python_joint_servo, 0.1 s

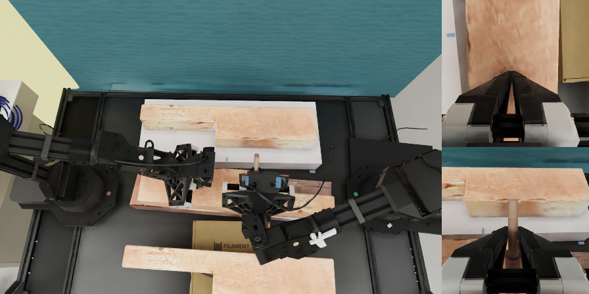R joints 27 18 -9 -55 107 109, 11 -48 251, 87 -4 -50, -3 -100 3, 10. L joints 0 -12 36 -2 36 5, 0 86 160, -3 -49 -87, -100 5 0, 0. Camera -182 29 915, 35 1 -94, 2 -100 0
right.servo_j([0.468, 0.321, -0.160, -0.957, 1.863, 1.902])
right.gripper.move(0.010)
left.servo_j([0.004, -0.216, 0.635, -0.031, 0.633, 0.084])
left.gripper.move(0.000)

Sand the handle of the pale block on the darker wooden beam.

right.servo_j([0.465, 0.317, -0.174, -0.984, 1.880, 1.910])
right.gripper.move(0.000)
left.servo_j([0.004, -0.205, 0.647, -0.031, 0.644, 0.084])
